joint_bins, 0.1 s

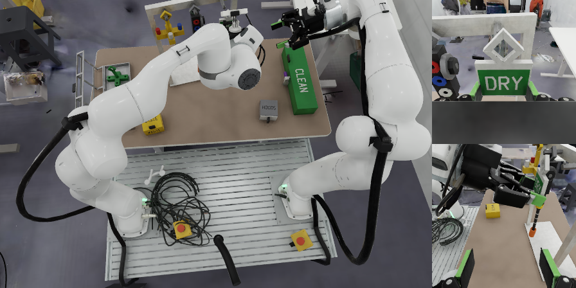R joints 18 -11 -28 -111 62 82 -103, 473 -266 411, -6 94 -35, 100 7 0, 85. L joints -25 10 -36 -92 76 116 -90, 536 -100 404, 93 7 -37, 7 -100 -2, 62. Camera -182 3 1127, 34 -2 -94, -9 -100 -1

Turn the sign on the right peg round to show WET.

128 128 128 128 128 128 128 246 136 119 129 119 116 150 140 65
